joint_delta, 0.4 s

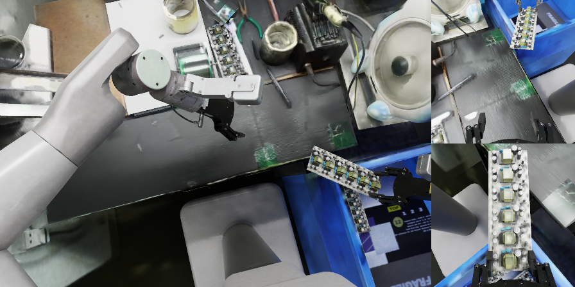R joints 17 114 -82 -114 55 -20 30, 162 -362 61, 26 57 -78, 80 -58 -16, 52. L joints -96 27 109 -79 -59 9 -60, 395 -50 173, -27 -64 -72, -92 38 1, 69. Camera 266 38 773, 14 -3 -99, -25 -97 0

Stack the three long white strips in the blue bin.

R474482391583525369503459 L500502499499500500500501
